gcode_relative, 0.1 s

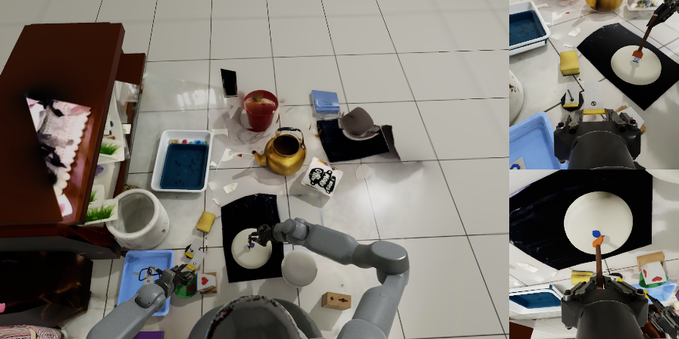R 469 7 170, 17 62 -76, -96 27 0, 12. L 353 275 127, 50 -29 -81, -50 -86 0, 43. Camera 66 -1 1542, 48 -2 -88, -4 -100 0

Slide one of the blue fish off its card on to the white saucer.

T1 G91 G1 X-1.5 Y2.6 Z0.9 A0.0 B0.0 C0.0 S0.0
T2 G91 G1 X0.0 Y0.0 Z0.0 A0.0 B0.0 C0.0 S32.6
